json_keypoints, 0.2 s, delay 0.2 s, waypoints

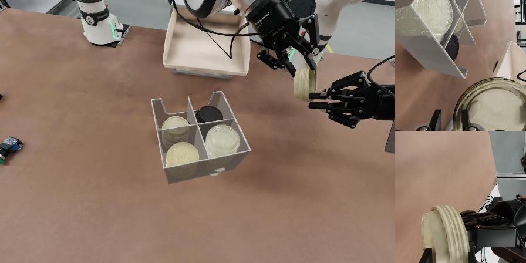R 539 238 321, 40 73 -55, 27 48 83, 38. L 572 292 262, -41 -76 -50, -24 -44 86, 24. Camera 932 5 567, -59 2 -81, -9 99 9
{"right": {"points": [490.6, 149.9, 387.1, 531.0, 223.5, 296.6, 546.6, 251.7, 345.3]}, "left": {"points": [621.5, 383.0, 322.0, 566.3, 282.2, 280.7, 577.1, 301.9, 242.3]}}

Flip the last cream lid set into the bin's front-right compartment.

{"right": {"points": [495.3, 137.5, 385.8, 538.0, 219.9, 309.0, 545.5, 229.1, 325.9]}, "left": {"points": [632.6, 409.7, 342.7, 577.0, 309.0, 301.9, 587.4, 328.3, 263.8]}}
